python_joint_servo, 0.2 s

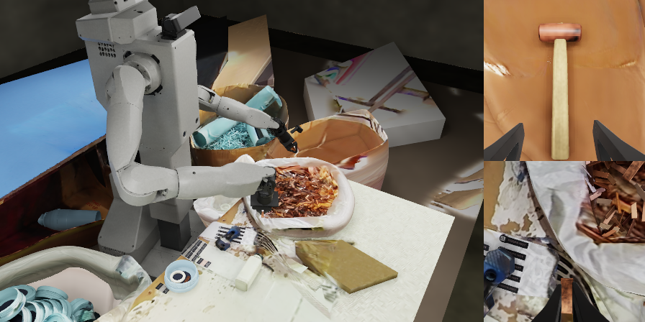R joints -53 -56 72 97 1 -16 76, 527 -222 113, -13 26 -96, 94 34 -3, 9. L joints -13 31 8 -79 60 32 -30, 449 611 -126, 43 35 -83, 64 -77 0, 59. Camera 886 -1454 1222, -28 78 -56, 94 34 0
right.servo_j([-0.932, -0.977, 1.259, 1.685, 0.017, -0.273, 1.319])
right.gripper.move(0.009)
left.servo_j([-0.234, 0.545, 0.146, -1.371, 1.043, 0.564, -0.516])
left.gripper.move(0.059)

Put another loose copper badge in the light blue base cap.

right.servo_j([-0.898, -1.065, 1.247, 1.731, -0.010, -0.269, 1.284])
right.gripper.move(0.000)
left.gripper.move(0.060)
